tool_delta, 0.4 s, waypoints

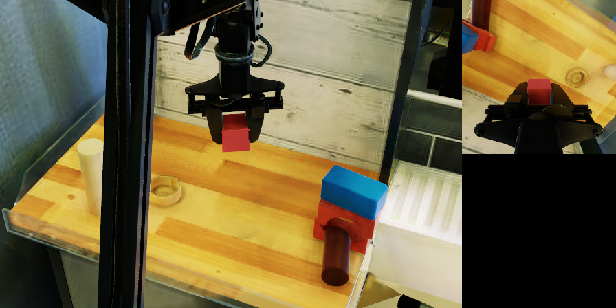R 4 428 562, 0 100 -1, -100 0 -9, 29. Camera 534, 0 64 77, 100 0 0

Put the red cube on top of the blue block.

R551425473500500549471
